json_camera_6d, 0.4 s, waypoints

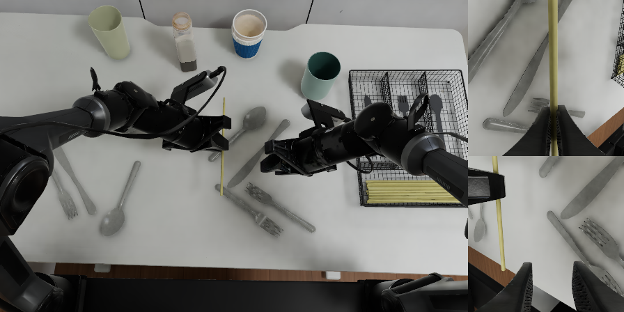R 74 19 747, -64 27 72, 77 21 60, 28. L -25 -23 789, 67 26 70, 75 -22 -63, 4. Camera 845, 2 -33 -94
{"right": {"position": [0.074, 0.019, 0.747], "rotation": [-0.008, -0.941, 0.339, 0.769, 0.211, 0.603], "gripper": 0.028}, "left": {"position": [-0.025, -0.023, 0.789], "rotation": [0.008, -0.940, 0.342, 0.745, -0.222, -0.629], "gripper": 0.004}}

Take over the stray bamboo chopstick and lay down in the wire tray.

{"right": {"position": [0.018, 0.013, 0.741], "rotation": [0.017, -0.941, 0.338, 0.722, 0.245, 0.647], "gripper": 0.028}, "left": {"position": [-0.024, -0.024, 0.788], "rotation": [0.007, -0.941, 0.339, 0.743, -0.222, -0.632], "gripper": 0.000}}
